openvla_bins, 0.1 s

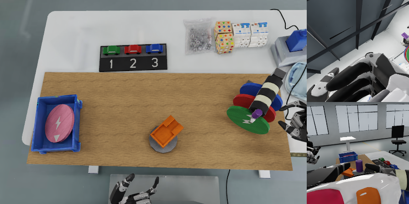R 323 35 629, -97 -22 13, 26 -88 40, 29, tips -25 119 189, -26 169 196, -32 130 140, -50 131 138, -69 135 136. L -21 194 633, 37 -90 -22, 84 23 48, 66, tips 26 107 192, 27 186 198, 33 132 139, 50 134 137, 68 137 135. Camera 875, -4 -35 -94

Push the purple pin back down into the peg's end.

127 128 129 128 127 128 97 128 128 128 128 128 128 128 128 128 128 128 128 128 128 128 128 128 128 128 128 128 176 128 128 128 128 128 128 128 128 128 128 128 128 128 128 128
